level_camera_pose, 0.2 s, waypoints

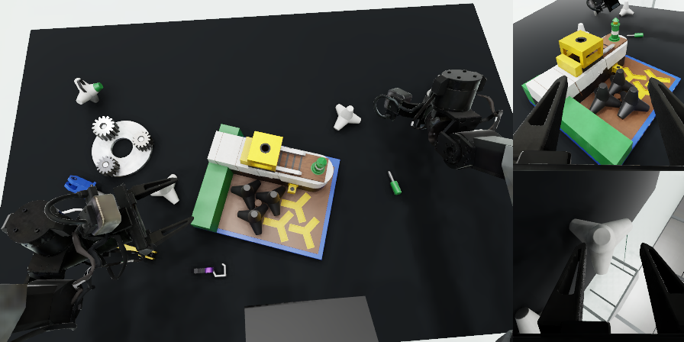R 399 611 378, 34 54 77, 5 -83 56, 40. L -128 498 107, 89 9 44, 44 3 -90, 63. Camera 677, 0 95 30, 100 0 0
R600653345534554577505417556040 L468624277589509544544503410063

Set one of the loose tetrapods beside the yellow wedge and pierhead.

R601657347534556576505418558040
